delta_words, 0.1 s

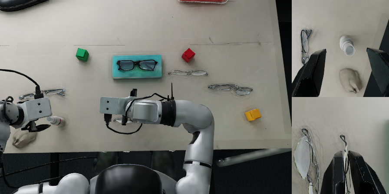R -65 812 122, -31 93 19, 7 -18 98, 8. L -288 721 76, 33 94 9, 26 0 -97, 53. Camera 861, 1 98 18, 100 -1 0

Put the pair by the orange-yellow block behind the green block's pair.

R left 8 down 9 away 3 tipaway 2 ccw 1 close 8 L right 0 open 1
